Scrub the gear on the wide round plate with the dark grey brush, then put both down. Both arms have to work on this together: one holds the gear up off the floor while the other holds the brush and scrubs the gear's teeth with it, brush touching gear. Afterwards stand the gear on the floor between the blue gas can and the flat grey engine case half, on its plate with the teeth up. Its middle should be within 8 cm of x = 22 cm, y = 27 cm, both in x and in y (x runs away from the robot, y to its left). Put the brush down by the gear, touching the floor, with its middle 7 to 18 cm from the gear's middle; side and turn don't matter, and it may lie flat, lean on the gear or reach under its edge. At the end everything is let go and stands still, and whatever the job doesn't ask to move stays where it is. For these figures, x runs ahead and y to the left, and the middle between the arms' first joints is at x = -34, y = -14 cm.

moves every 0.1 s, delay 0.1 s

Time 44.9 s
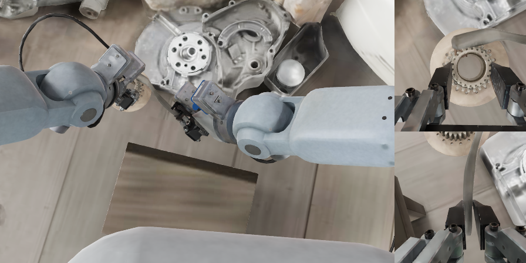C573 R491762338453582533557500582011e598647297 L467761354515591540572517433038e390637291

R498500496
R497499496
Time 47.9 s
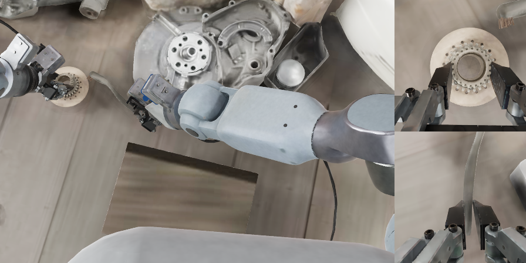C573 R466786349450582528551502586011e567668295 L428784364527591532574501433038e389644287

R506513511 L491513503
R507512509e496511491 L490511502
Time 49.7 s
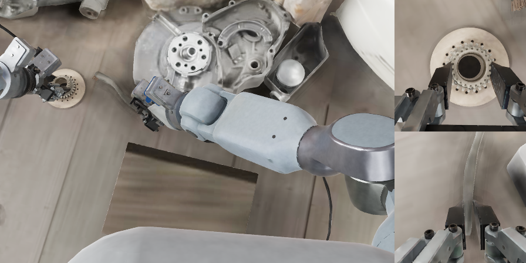C573 R467794352451582529552501585011e562675290 L424792366528591532574501433038e394650289

hold
hold
R500500500500500500519 L500500500500500499521
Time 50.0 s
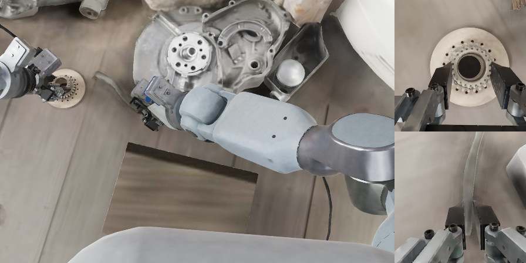C573 R467794352451582529552500585011e562675290 L424792366528591531574501433038e394650289

R500500500500500500519 L500500500500500499521
R500500499500500500516 L499501500500500500518
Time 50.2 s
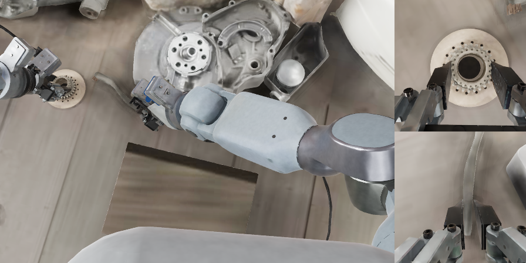C573 R467794352451582529552500585018e562675290 L424792367528591532574500433046e394650289

R500500499500500500505 L499501498500500500506
L500501499
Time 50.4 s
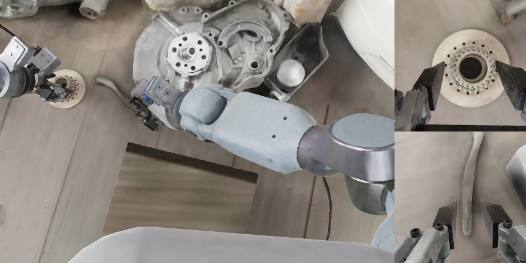C573 R467794352451582530552500585028e562675290 L424792367528590532574500433057e394650289

hold
hold
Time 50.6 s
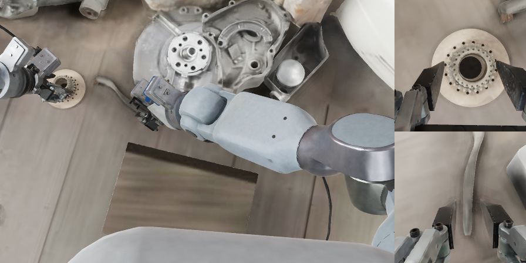C573 R467794352451582530552500585028e563675290 L424792367528591532574500433058e394650289

R501488500 L499488498
R502476500 L497475496
R503458501 L496460493
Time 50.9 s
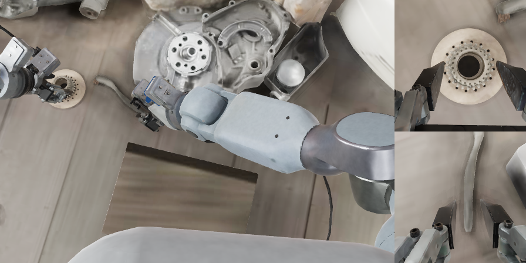C573 R469790352452582530552500585028e567673291 L423788366528591532574501433058e391647288

R504449499 L500452488
R508450497e539485504 L503453485
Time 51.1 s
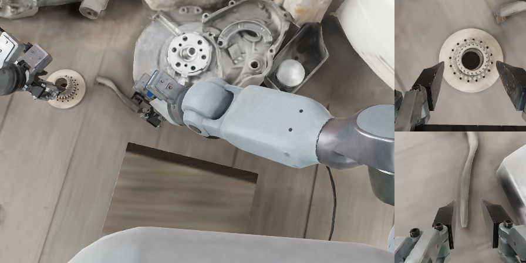C573 R470784352452583530553500585028e571670292 L422781364527591532575501433058e387642285

R511456495e536487500 L505457485
R506475496 L506476490
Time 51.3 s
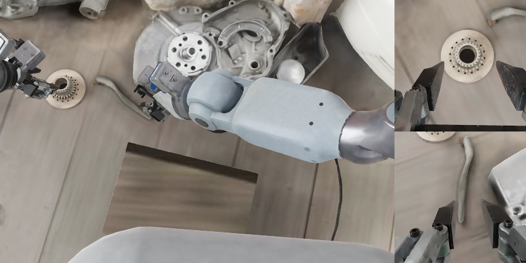C573 R473775352452582530552500585028e579667293 L421772362528591532574501433058e381635281

R499489498 L505491497e495499492
R497497498 L503500498e499504496
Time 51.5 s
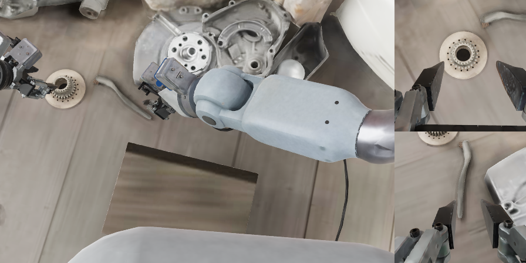C573 R474771351451582530552500585028e583666293 L422768360528590532574501433058e379633278

hold
hold
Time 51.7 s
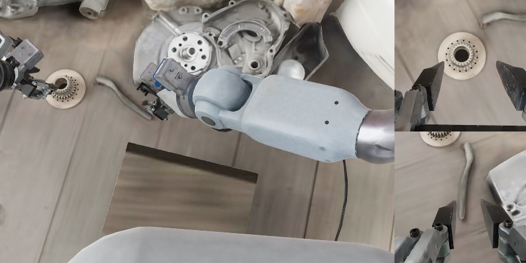C573 R473770351451582530552500585028e583666293 L422768360528590532574501433058e379633278

hold
hold
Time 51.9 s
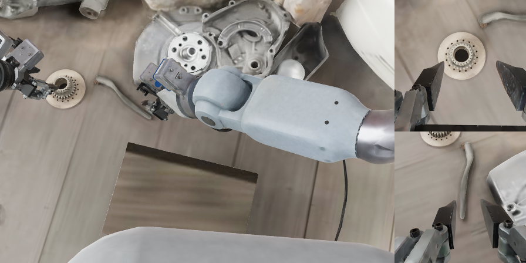C573 R473770351451582529552500585028e583666293 L422768360528590532574501433058e379634278

hold
hold
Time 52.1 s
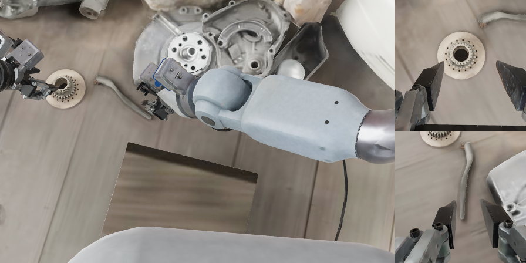C573 R473770351451582529552500585028e583666293 L422768360528590532574500433058e378633278

hold
hold
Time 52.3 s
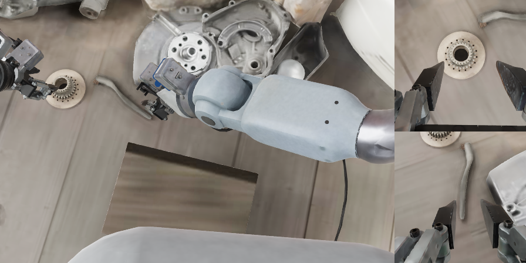C573 R473770351451582529552500585028e583666293 L422768360528590532574500433058e378633278

hold
hold
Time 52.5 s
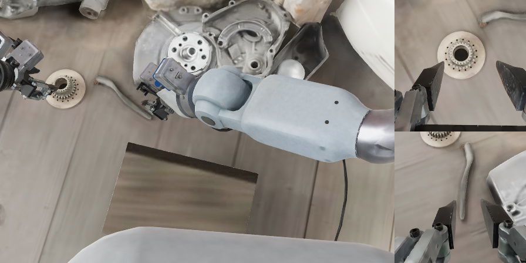C573 R473770351451582529552500585028e583666293 L422768360528590532574500433058e378633278

hold
hold
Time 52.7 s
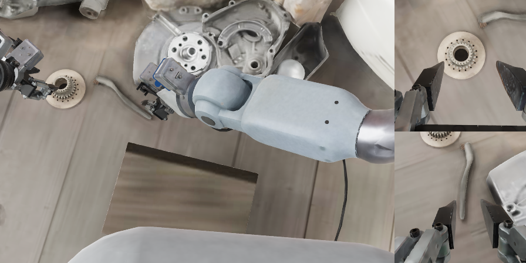C573 R473770351451582529552500585028e583666293 L422768360528590532574500433058e378633278

hold
hold
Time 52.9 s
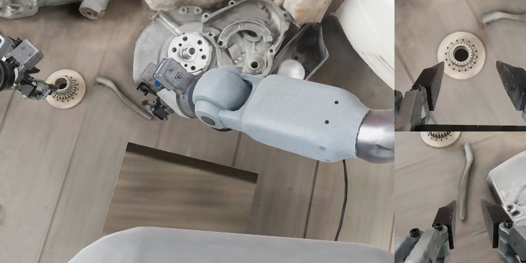C573 R473770351451582529552500585028e583666293 L422768360528590532574500433058e378633278

done
